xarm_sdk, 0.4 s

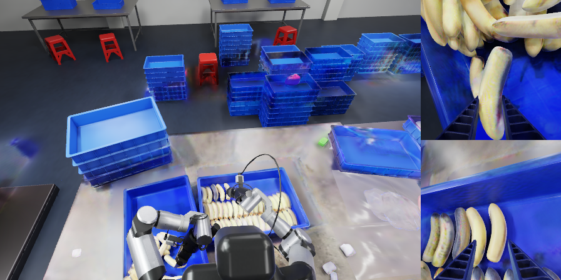R 586 -97 87, 71 24 -67, 5 -96 -28, 45. L 201 226 84, -23 55 -81, 86 -27 -43, 32. Camera -111 71 1253, 70 -4 -71, -7 -100 -1
right.set_servo_cartesian([586.4, -97.4, 86.6, -156.9, -43.5, -13.2])
right.set_gripper_position(367)
left.set_servo_cartesian([201.4, 226.4, 83.9, -152.0, -24.2, 60.0])
left.set_gripper_position(264)

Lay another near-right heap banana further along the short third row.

right.set_servo_cartesian([558.1, -81.4, 147.4, -157.3, -44.7, 7.1])
right.set_gripper_position(414)
left.set_servo_cartesian([264.6, 215.6, 144.4, -152.6, -24.5, 33.1])
left.set_gripper_position(119)
